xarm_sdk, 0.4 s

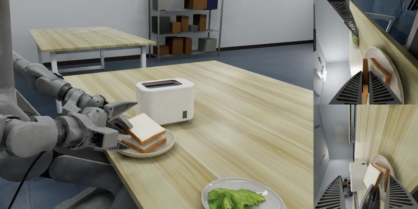R 304 -143 135, 85 45 -27, -24 -13 -96, 119. L 335 -31 71, 60 -72 -34, -18 30 -94, 15. Camera 37 -877 483, 41 85 -34, 90 -43 0
right.set_servo_cartesian([303.5, -143.5, 135.1, -105.9, -0.3, -62.2])
right.set_gripper_position(840)
left.set_servo_cartesian([335.2, -30.6, 70.6, -110.1, 2.7, -141.0])
left.set_gripper_position(109)

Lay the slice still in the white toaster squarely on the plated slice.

right.set_servo_cartesian([303.5, -143.7, 135.0, -105.9, -0.4, -62.1])
left.set_servo_cartesian([335.5, -29.9, 63.9, -109.8, 2.5, -141.6])
left.set_gripper_position(97)
